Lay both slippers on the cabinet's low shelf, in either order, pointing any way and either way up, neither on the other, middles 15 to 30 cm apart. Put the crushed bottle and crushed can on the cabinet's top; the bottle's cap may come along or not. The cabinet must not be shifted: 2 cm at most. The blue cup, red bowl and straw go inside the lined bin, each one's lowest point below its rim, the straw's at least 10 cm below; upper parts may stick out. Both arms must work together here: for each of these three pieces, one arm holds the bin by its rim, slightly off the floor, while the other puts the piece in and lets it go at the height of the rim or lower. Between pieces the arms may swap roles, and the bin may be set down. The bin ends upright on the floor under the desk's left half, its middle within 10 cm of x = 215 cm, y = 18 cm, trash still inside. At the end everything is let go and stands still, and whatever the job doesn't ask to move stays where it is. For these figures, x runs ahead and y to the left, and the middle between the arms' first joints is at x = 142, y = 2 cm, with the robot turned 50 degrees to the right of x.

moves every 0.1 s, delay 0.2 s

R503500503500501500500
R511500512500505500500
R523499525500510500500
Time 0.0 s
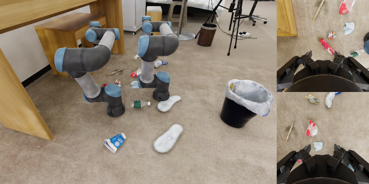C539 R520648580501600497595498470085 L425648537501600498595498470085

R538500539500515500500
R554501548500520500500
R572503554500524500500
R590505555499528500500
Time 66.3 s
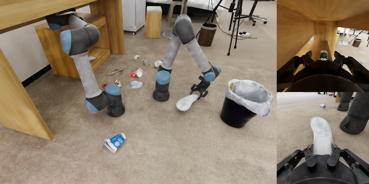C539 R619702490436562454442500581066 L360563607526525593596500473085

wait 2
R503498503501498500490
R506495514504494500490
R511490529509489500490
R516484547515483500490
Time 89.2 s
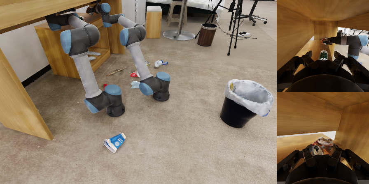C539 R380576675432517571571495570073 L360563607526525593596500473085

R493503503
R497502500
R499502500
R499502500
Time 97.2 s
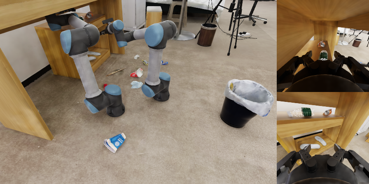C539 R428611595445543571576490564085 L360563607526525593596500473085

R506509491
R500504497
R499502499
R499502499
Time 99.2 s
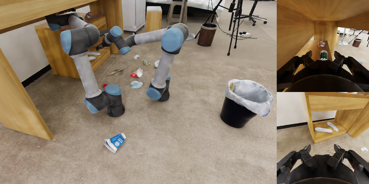C539 R424630536445570545556492583085 L360563607526525593596500473085

R548529374494484481500
R560526388497484481500
R566522405499485482500
R567518425501487484500
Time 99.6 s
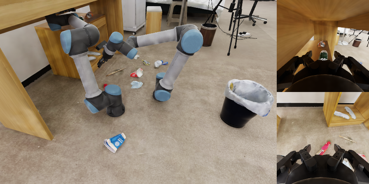C539 R442641492456585529535487593085 L360563607526525593596500473085

R560513444503489487500
R548509461503492491500
R531505478502495495500
R514502491501498498500
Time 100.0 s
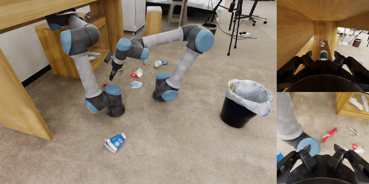C539 R461646473466590526521480596085 L360563607526525593596500473085

R504500499
hold
hold
hold
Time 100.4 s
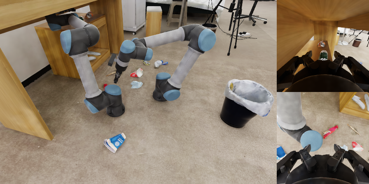C539 R465646471467591526519479596085 L360563607526525593596500473085

R498500497500499499500
R493503486500495496500
R486508469499491491500
R480513452498486487500
R476520437498483483500
R476529425498480480500
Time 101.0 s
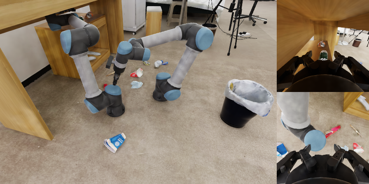C539 R461649462474594523508478597085 L360563607526525593596500473085

R479538414498478478500
R485546408498477477500
R493553405498478476500
R501558407499479477500
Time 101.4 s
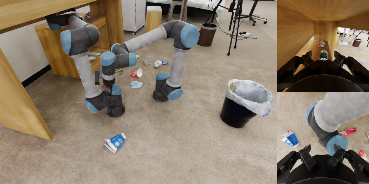C539 R454664429498599516472484595085 L360563607526525593596500473085

R509560413499481478500
R514558423499483481500
R517552436500487483500
R516542452500490487500
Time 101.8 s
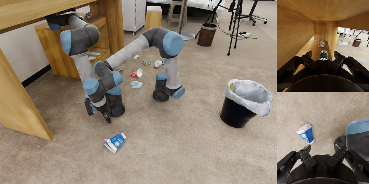C539 R457683401518597517450494587085 L360563607526525593596500473085

R511527470500494492500
R505512486500497497500
R500503495
R499500498
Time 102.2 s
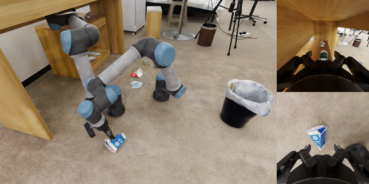C539 R462694389528594520442500582085 L360563607526525593596500473085

hold
hold
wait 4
R501506501500500500475
R503512502500499500475
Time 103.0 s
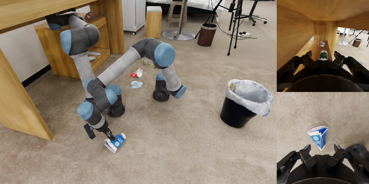C539 R462695388528594520442500581084 L360563607526525593596500473085

R505516503500499500477
R505517504500499500492
R505517504500499500500
R505518504
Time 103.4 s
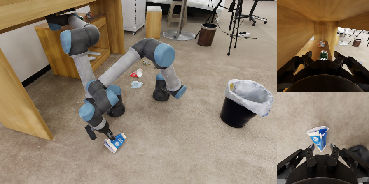C539 R463699389527594520441500581060 L360563607526525593596500473085

R505516504500498499500
R504513504
R504509503
R503506503500500500460
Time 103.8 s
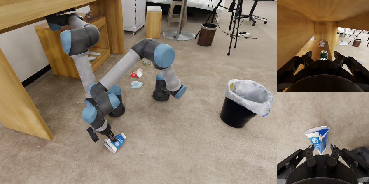C539 R464704390527594520440500580060 L360563607526525593596500473085

R502504502500500500460
R501502502500500500460
R501500501500501500460
R500500501500501500472
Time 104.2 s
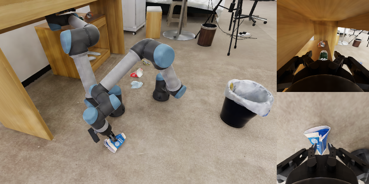C539 R464705390527594520440500580028 L360563607526525593596500473085

R500500501500500500483
R500500502500500500487
R500500502500500500487
R500500502501500500487
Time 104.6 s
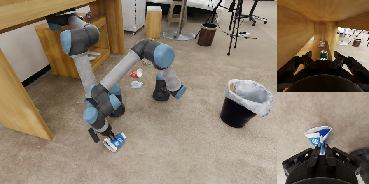C539 R464705390527594520440500580013 L360563607526525593596500473085

hold
hold
hold
hold
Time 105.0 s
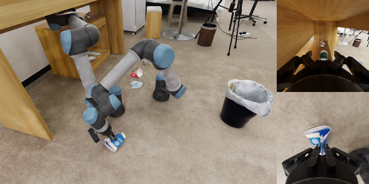C539 R464705390527594521440500580013 L360563607526525593596500473085

R500483501
R500465500
R500451500
R499449500
R499466500
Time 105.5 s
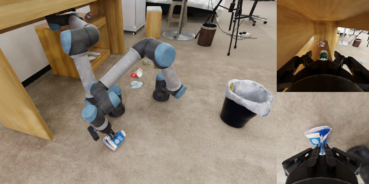C539 R465696391528594521440500580013 L360563607526525593596500473085

R499483499
R499496499
R499497500
R499498500
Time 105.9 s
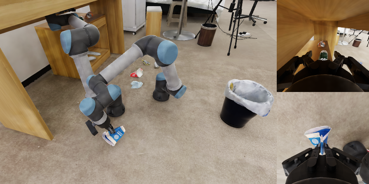C539 R465688391528594521440500580013 L360563607526525593596500473085

R499498500
R499498500
R499498500
R504497498
R516495493500497501490
R536492486500492501490
R558489480501487501490
R577486478501483502490
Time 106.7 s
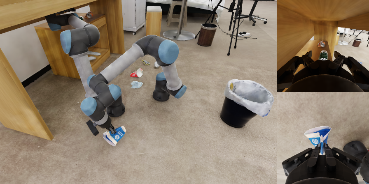C539 R470687388526594522437499578013 L360563607526525593596500473085

R595484479501480503490
R609483484501476503490
R621482492502474503490
R628482503502471504490
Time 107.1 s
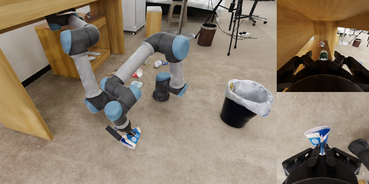C539 R507681380516594530418496557013 L360563607526525593596500473085

R633482517501470505490
R633483531501468505490
R629484545500467505490
R622486558500466505490
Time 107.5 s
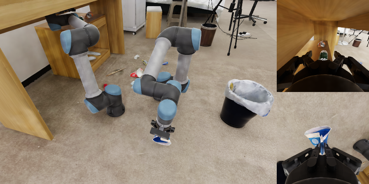C539 R554674387498594534403490522013 L360563607526525593596500473085

R612488570499466505490
R599490579499467505490
R584493585499467504490
R569495588499469504490
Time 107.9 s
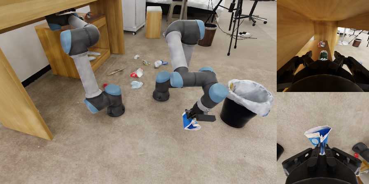C539 R590670409481594528402484485013 L360563607526525593596500473085

R555497587498470504490
R541498583497472504490
R530500576498474503490
R520501568498477503490
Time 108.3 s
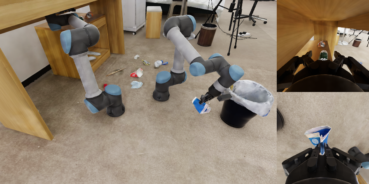C539 R613669444466593514418478447013 L360563607526525593596500473085

R512502558498481502490
R506503547498484502490
R503503534499488501490
R501502521500493501490
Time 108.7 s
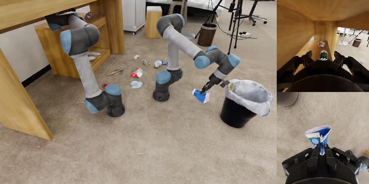C539 R617669462462592504432475431013 L360563607526525593596500473085

R500501510500497500490
R499501503
R499501502
R499501502
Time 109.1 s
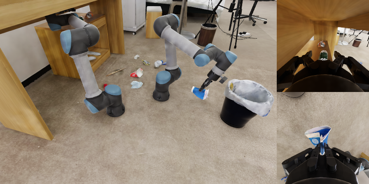C539 R618669467462592501436474427013 L360563607526525593596500473085

R499501501
R499502501
R499502501
R499502501
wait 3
R507500503501498500490
R529499511503493499490
R558499524505487497490
R585500542508481496490
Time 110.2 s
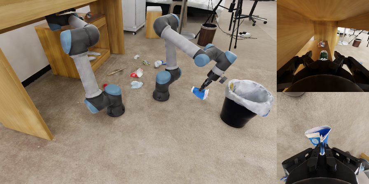C539 R620669468462592501438475425013 L360563607526525593596500473085

R600504563510477495490
R603508583512475496490
R595513598512475497490
R579515602511478498490
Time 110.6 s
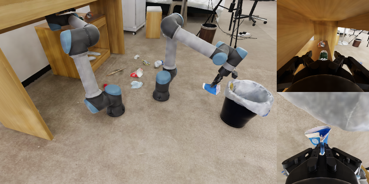C539 R653671489466594502460488409013 L360563607526525593596500473085

R558515591509482499490
R535511563506489500490
R515505529503495500490
R505501508
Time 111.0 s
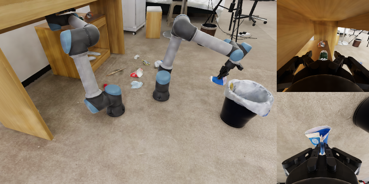C539 R676676523466594506483500402013 L360563607526525593596500473085

R501500500
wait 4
L504501499
L515505496500502503500
L531510491501504507500
L548516485501506511500
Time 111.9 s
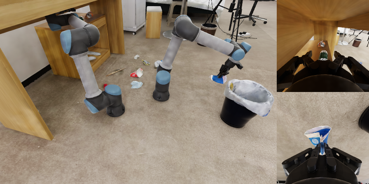C539 R676676524467594506483500401013 L361563607526525593596500473085

L560522479501508513500
L570528471501510515500
L574536464501511517500
L577543458502512518500
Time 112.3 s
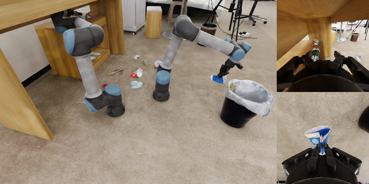C539 R677676524467594506483500401013 L381571600531529591592515464085

L575549453502512518500
L571552451502513518500
L563553450502512517500
L554551453502511515500
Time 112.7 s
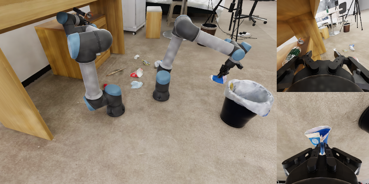C539 R677676524467594506483500401013 L408588584537535586580535452085

L544547459502509512500
L533537468502508510500
L520523480502505506500
L509510491501502503500
